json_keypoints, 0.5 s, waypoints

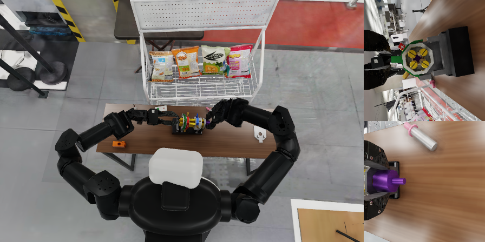R 454 -143 87, -7 35 -93, -100 -7 5, 41. L 436 30 180, 9 -93 -36, 98 2 19, 23. Camera 4 -26 1327, 35 2 -94, 5 -100 -1
{"right": {"points": [461.8, -184.7, 198.9, 484.0, -140.4, 85.5, 423.1, -144.8, 88.3]}, "left": {"points": [425.9, 142.0, 223.2, 457.6, 30.9, 184.2, 415.2, 30.1, 175.9]}}

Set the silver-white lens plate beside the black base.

{"right": {"points": [461.9, -188.4, 211.3, 491.5, -143.1, 97.6, 415.7, -148.7, 101.1]}, "left": {"points": [424.7, 151.9, 224.1, 456.7, 40.8, 185.3, 414.1, 40.0, 176.8]}}
